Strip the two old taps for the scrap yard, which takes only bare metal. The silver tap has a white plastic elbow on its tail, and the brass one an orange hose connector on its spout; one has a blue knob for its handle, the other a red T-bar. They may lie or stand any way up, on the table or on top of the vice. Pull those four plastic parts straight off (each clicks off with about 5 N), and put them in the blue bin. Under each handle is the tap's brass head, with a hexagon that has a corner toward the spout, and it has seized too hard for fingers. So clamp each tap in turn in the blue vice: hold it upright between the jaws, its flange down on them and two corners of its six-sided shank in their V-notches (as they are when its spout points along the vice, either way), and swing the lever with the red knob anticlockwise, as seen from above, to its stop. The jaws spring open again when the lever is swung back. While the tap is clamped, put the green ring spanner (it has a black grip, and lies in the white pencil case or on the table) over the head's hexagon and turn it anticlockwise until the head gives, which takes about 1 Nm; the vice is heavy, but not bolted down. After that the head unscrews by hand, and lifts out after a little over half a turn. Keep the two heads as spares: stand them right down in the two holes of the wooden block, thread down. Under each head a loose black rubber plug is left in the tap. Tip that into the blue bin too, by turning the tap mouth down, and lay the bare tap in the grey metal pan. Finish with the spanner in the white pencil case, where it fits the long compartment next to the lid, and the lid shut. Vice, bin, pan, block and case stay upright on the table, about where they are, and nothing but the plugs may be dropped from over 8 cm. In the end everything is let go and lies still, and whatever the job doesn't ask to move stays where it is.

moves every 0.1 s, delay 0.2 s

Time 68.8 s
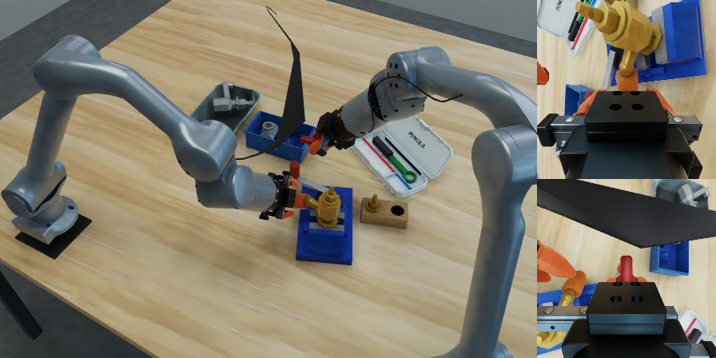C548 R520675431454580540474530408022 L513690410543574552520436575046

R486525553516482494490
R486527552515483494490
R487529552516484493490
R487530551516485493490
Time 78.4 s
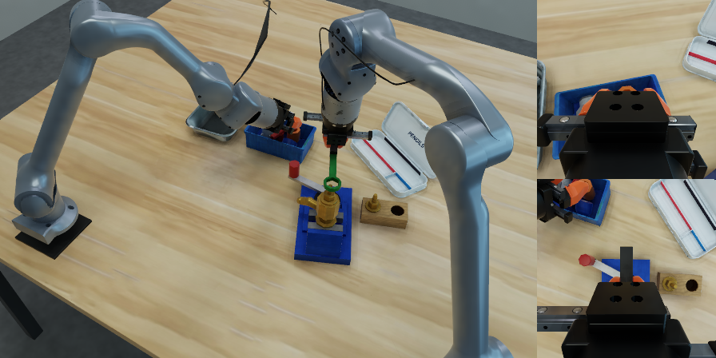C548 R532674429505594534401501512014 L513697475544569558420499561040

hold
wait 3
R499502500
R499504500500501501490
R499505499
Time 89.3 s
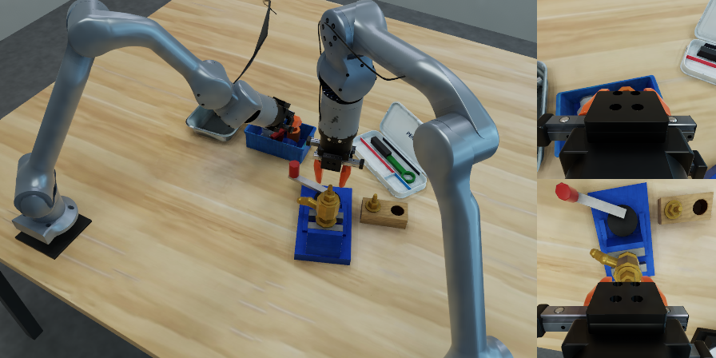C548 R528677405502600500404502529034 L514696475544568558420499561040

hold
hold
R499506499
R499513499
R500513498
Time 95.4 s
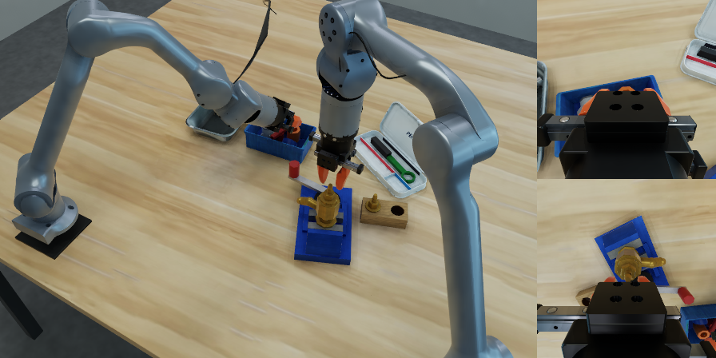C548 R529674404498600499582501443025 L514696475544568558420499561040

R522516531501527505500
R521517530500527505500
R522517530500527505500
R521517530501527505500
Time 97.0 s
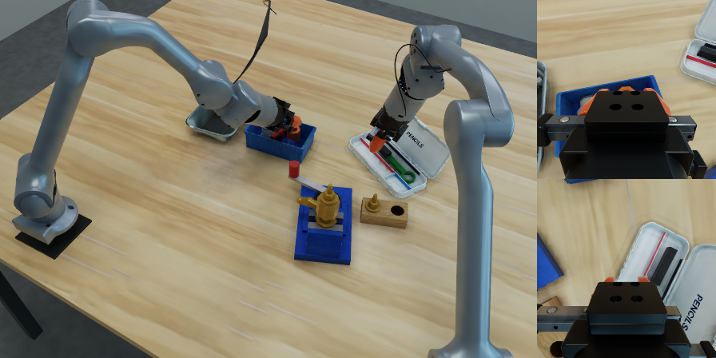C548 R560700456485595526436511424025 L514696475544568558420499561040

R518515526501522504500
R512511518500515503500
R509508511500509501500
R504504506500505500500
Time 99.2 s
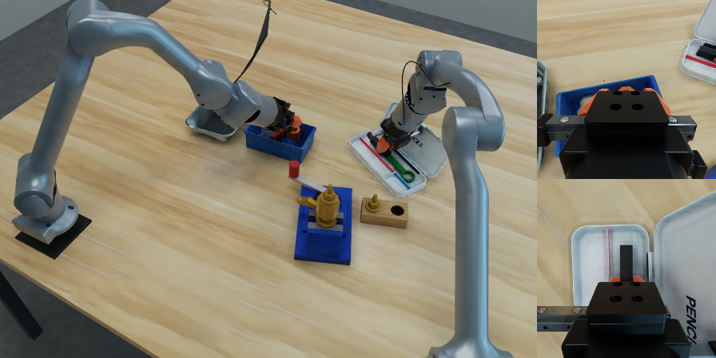C548 R568716469486594532411501455014 L514696475544568558420499561040

R500496499
R500491499
R500479501
R499470502
R491463491501504500490
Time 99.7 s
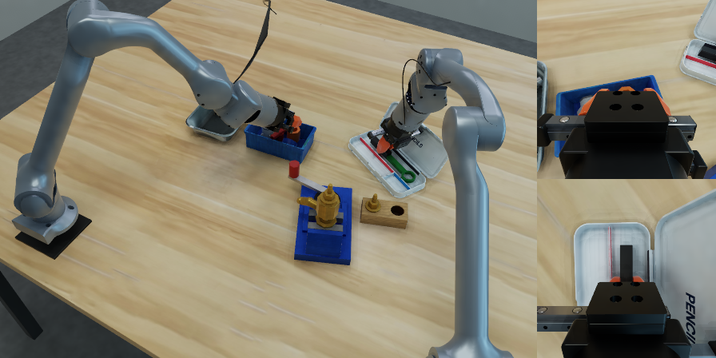C548 R568714468486594530411501455014 L514696475544568558420499561040

R484460478501508500490
R475457470501510500490
R472456467501512499490
R468457466502512499490
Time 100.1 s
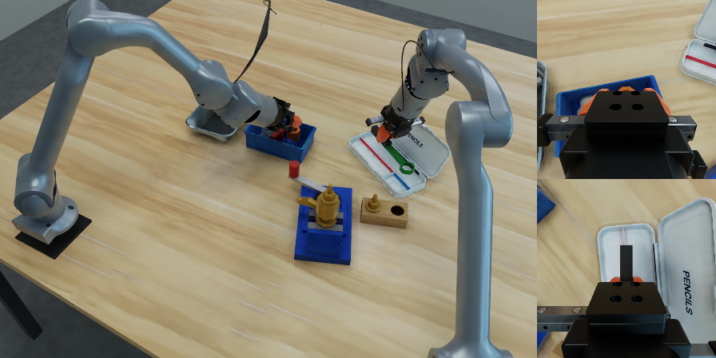C548 R564700461488594531407500464014 L514696475544568558420499561040

R466458466502513500490
R465461465501515500490
R463463465501517500490
R461468465501517500490
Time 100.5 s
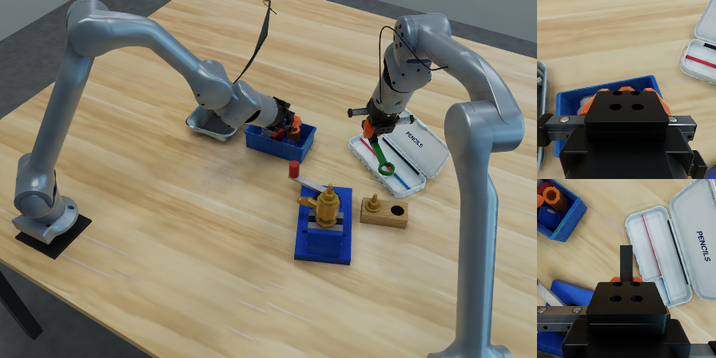C548 R552683447497594533401501486014 L514696475544568558420499561040

R460472465502517500490
R463486475502509500490
R466499485
R482506492
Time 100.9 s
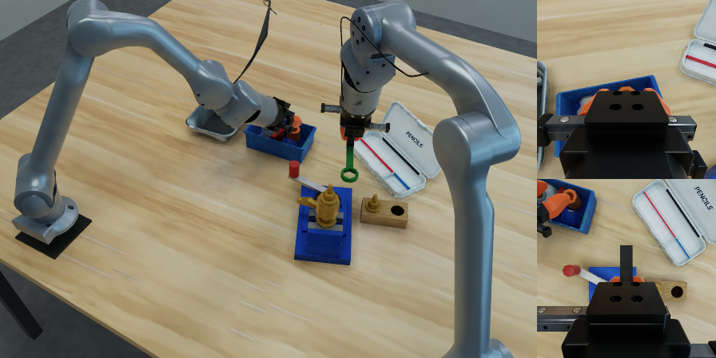C548 R538672432506594533401502513014 L514696475544568558420499561040

R493507498
R499503500
hold
R499498501
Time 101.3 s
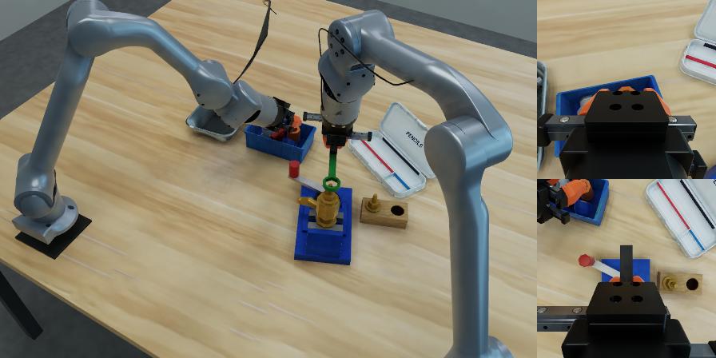C548 R532675429506594533401502513014 L514696475544568558420499561040

R499498501
R499498501
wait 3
R500501500
R501503499500501500490
R501505498499502500490
R501504499
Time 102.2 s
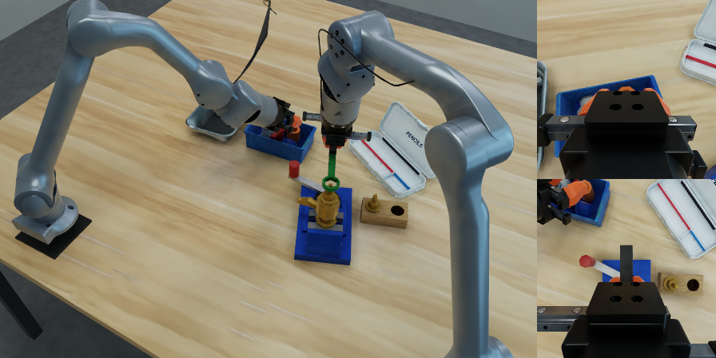C548 R531675429506594534401501513014 L514696475544568558420499561040

R501505499
R501506499
R501505499500501500490
R501504499
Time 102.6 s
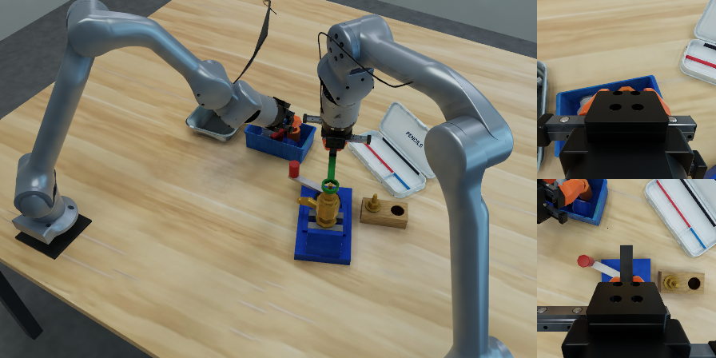C548 R531676429506594534401501515014 L514696475544568558420499561040

R500504499
R500504499
R500505499
R501504499
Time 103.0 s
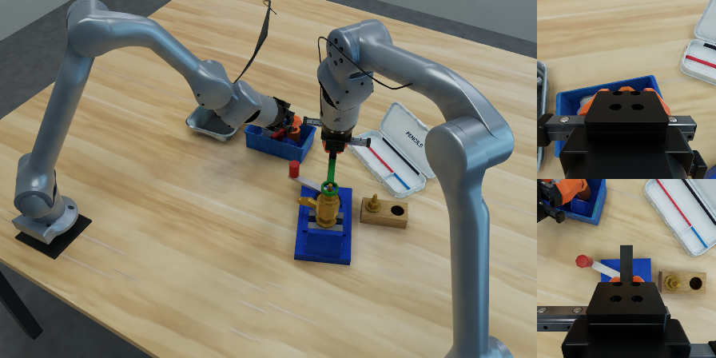C548 R532678429506594534401501516014 L514696475544568558420499561040

R501504499
R501505500
R501505500
R501504499
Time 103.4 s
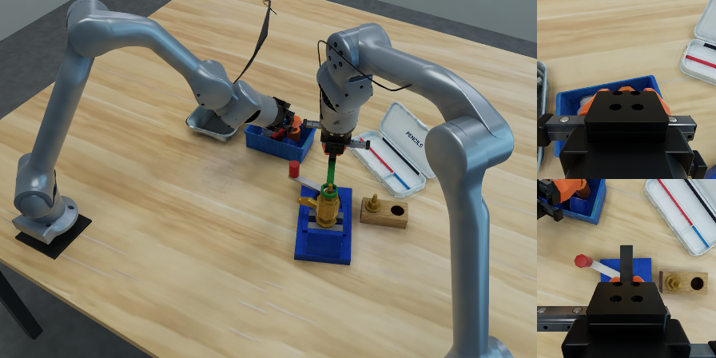C548 R532679429506594534401501516014 L514696475544568558420499561040

R500505499
R500506499
R500506499
R500500500
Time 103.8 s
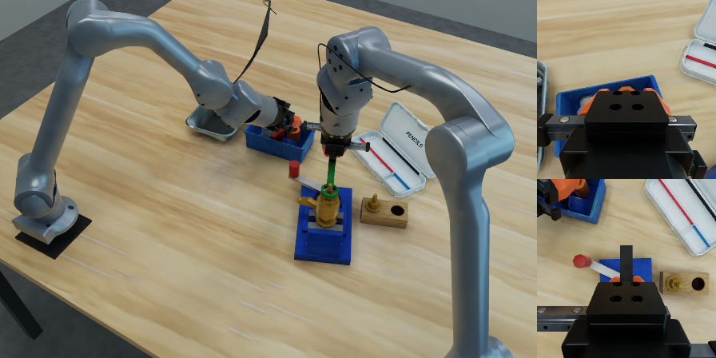C548 R532680429506594534401501516014 L514696475544568558420499561040

R500500500
hold
hold
hold
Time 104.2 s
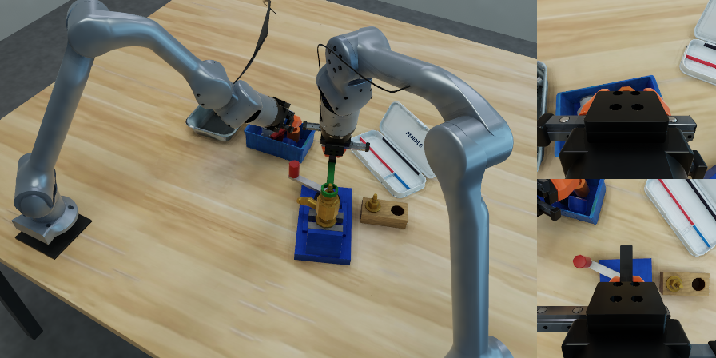C548 R532680429506594534401501516014 L514696475544568558420499561040

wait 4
R499497500503499500490
R498493500506497500490
R491493499504489500490
R485495499501483500490
R482497499501480500490
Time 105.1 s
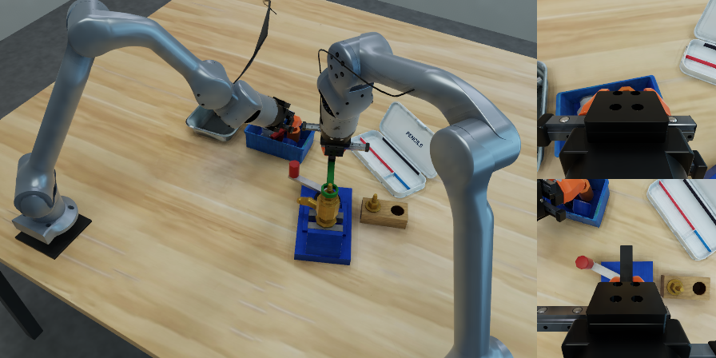C548 R531679429504592538401500511014 L514696475544568558420499561040

R480498499501478500490
R482499497500481500490
R485499497500485500490
R490499498500490501490
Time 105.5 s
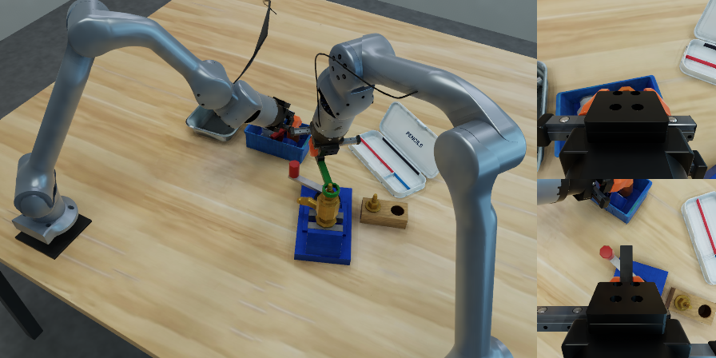C548 R523679428493592539402501480014 L514696475544568558420499561040

R494499499500494501490
R498499500
hold
hold
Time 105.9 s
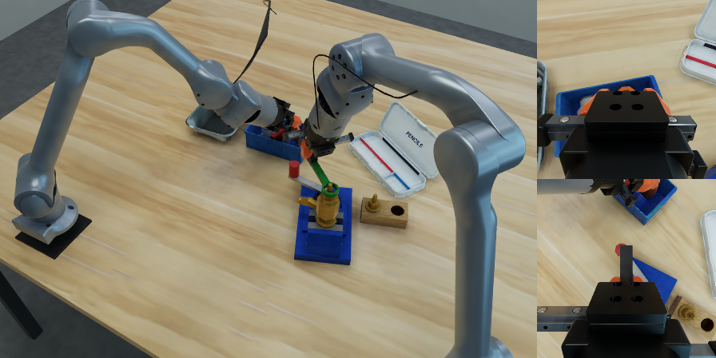C548 R519679427487592537406500467014 L514696475544568558420499561040

hold
R500500500501500501490
R500501500501500502490
R500503500
R500504500
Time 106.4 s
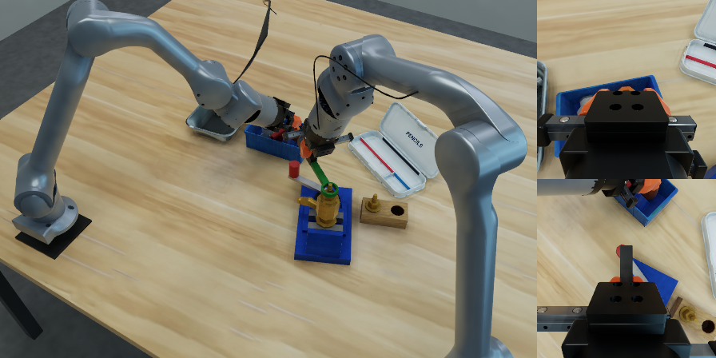C548 R519679427486592538406499466014 L514696475544568558420499561040

R500504500
R500504500
R500505500
R500505500
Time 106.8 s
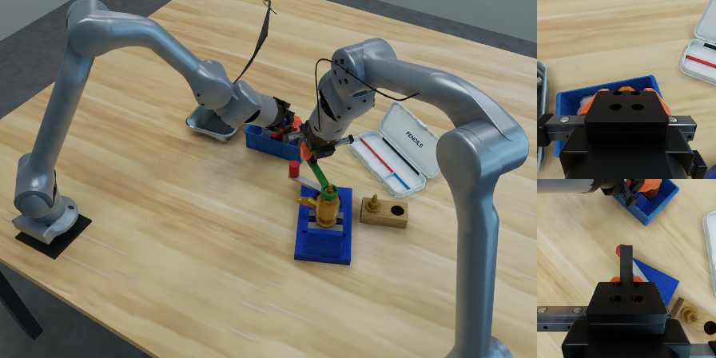C548 R519680427485591538406499467014 L514696475544568558420499561040

R500504500
R500504500
R500503500
hold
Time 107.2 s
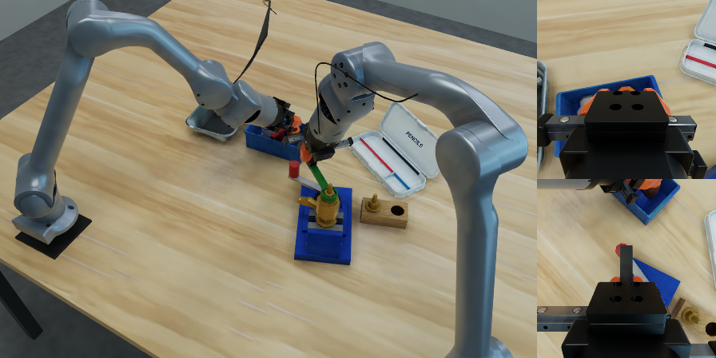C548 R519681428485591538406499467014 L514696475544568558420499561040

hold
hold
hold
hold
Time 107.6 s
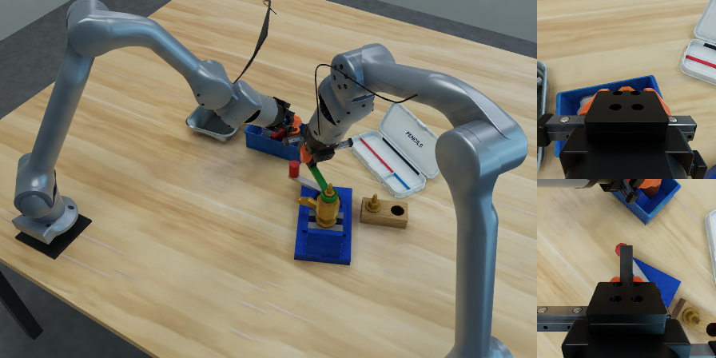C548 R519682427485591538406499467014 L514696475544568558420499561040

R496500498500495500490
R491500496500490500490
R488499494500485500490
R485499492500482500490
R486499491500482500490
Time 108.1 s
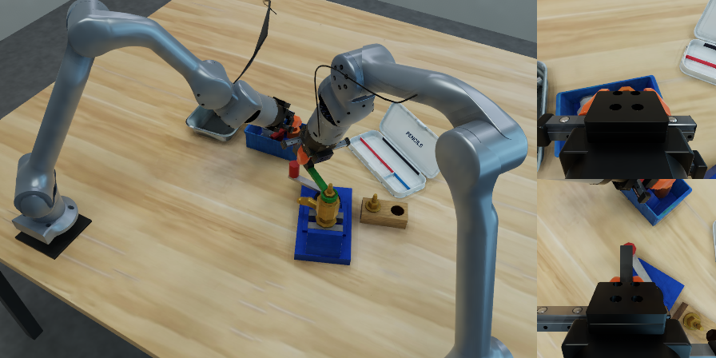C548 R516682426481591536410499456014 L514696475544568558420499561040

R486500490500481500490
R487500488500481500490
R488500488500481500490
R489499487500481500490
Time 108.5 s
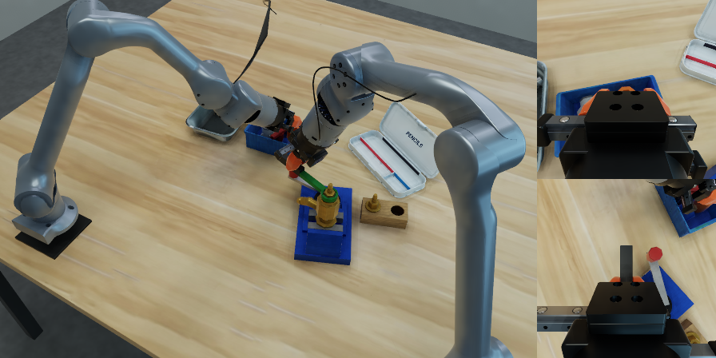C548 R510682422472591529427499432014 L514696475544568558420499561040

R489499486499481500490
R491500486499482500490
R492500487500483500490
R495500490500488500490
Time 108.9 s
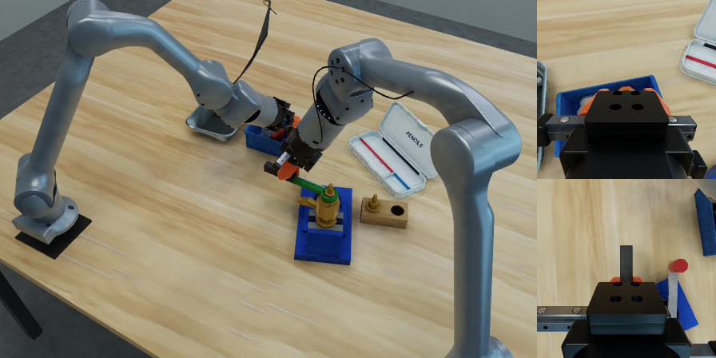C548 R506682416464592519450498413014 L514696475544568558420499561040

R497500494500493500490
R498500497500497500490
hold
hold
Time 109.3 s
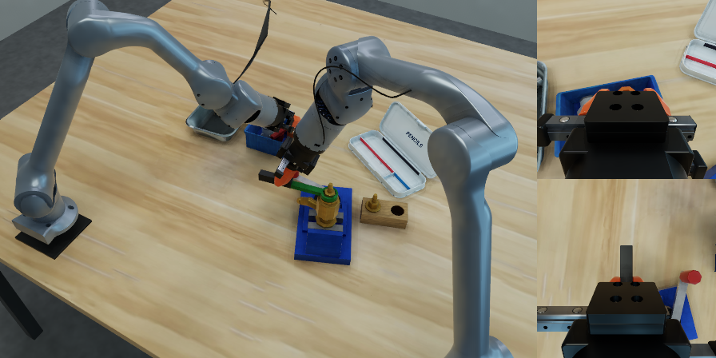C548 R504682412462591513464498407014 L514696475544568558420499561040

hold
R500498501500502500490
R501496504500505501490
R501491503500503500490
R501487501
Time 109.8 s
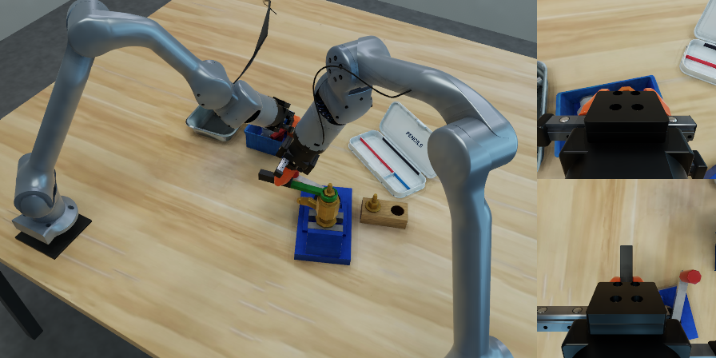C548 R504681412462591514462498407014 L514696475544568558420499561040

R500480502501501500490
R501475502
R519480518501506500490
R537488534501511500490
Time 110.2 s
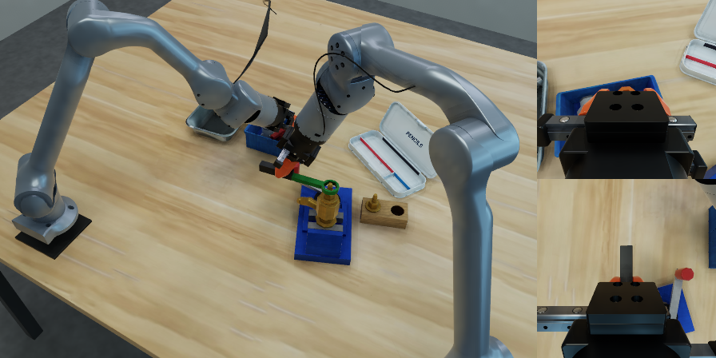C548 R504675413462592514460498408014 L514696475544568558420499561040

R549500543501515499490
R552507546501516499490
R553515546501516499490
R553519545501516499490
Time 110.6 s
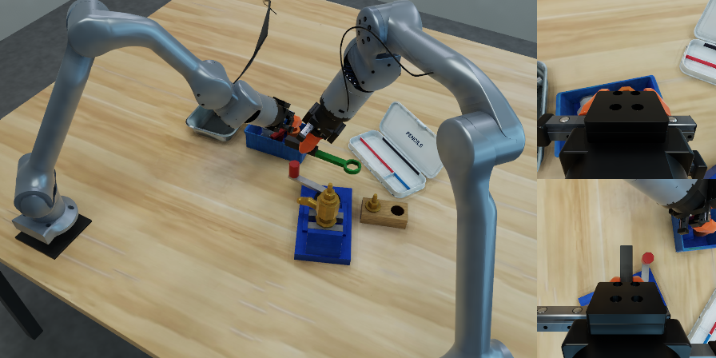C548 R519671426465591521446499416014 L514696475544568558420499561040

R551524542500516499490
R550527542500515499490
R548532540500514499490
R548535539501514499490
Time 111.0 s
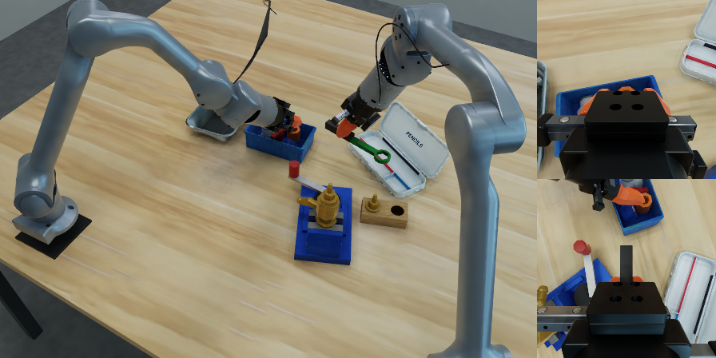C548 R539680445472591529429501430014 L514696475544568558420499561040

R546538537500514499490
R544540535500513499490
R535539528500510499490
R529537522500509499490
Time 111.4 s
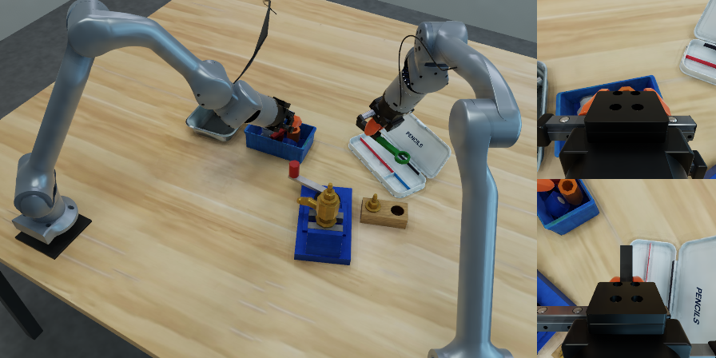C548 R558694461479591535416502446014 L514696475544568558420499561040

R516530512500505499490
R507526503
R502520500
R502517499
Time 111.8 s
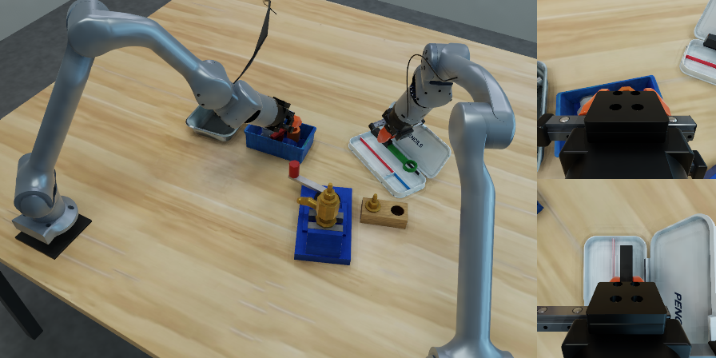C548 R567708469484591538411503454014 L514696475544568558420499561040

R502512499
R502510499
R502505499500500500514
R501502499500500500508
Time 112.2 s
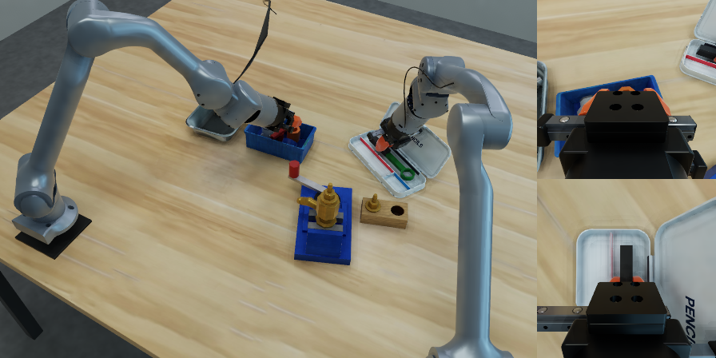C548 R567715469484591537411503454014 L514696475544568558420499561040

hold
hold
hold
hold
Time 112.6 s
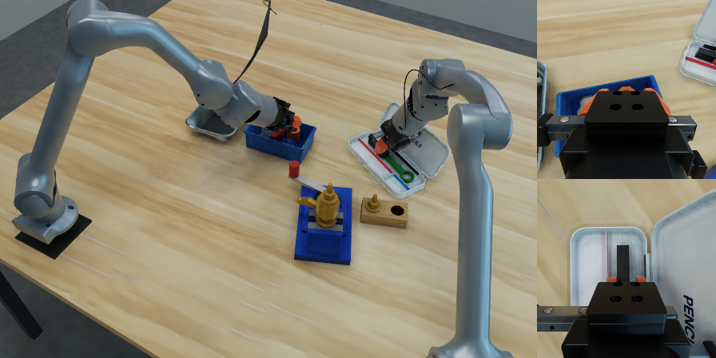C548 R567716469484591537411503454021 L514696475544568558420499561040

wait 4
R501494500
R501489500
R500478501
R499470501
R481465488497504499500
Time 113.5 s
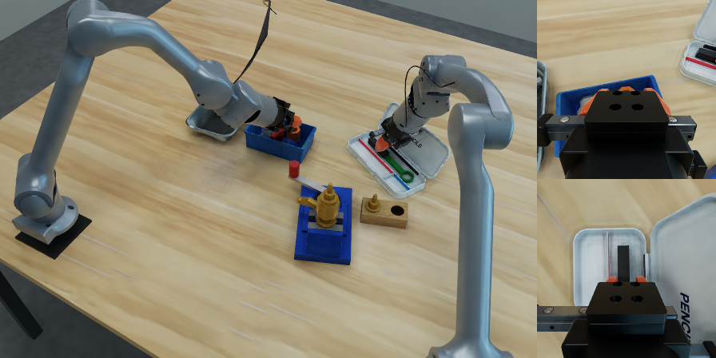C548 R567712469484592537411503454021 L514696475544568558420499561040

R463465473494507498500
R453466465494506498513
R454468460493507498513
R457471455492507498507
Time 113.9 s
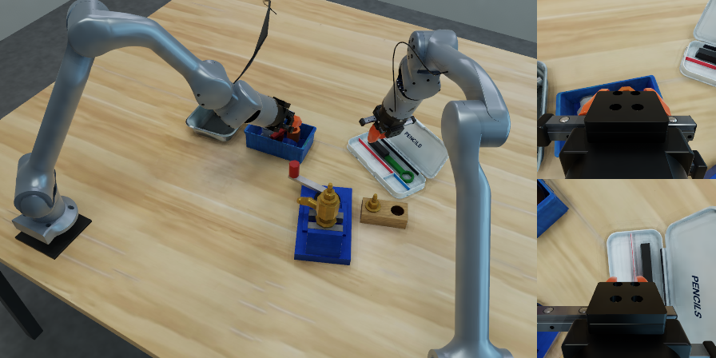C548 R558699461488594532408501461024 L514696475544568558420499561040

R458472453492507498500
R463474449492508498500
R466475447492508497500
R472477443491508497500
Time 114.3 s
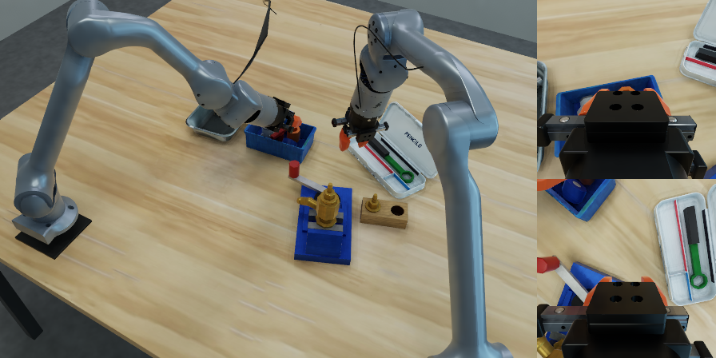C548 R541688440494598520404500474034 L514696475544568558420499561040

R474479442491508498500
R482484447492507498500
R488488453493506498500
R493493467496504499500
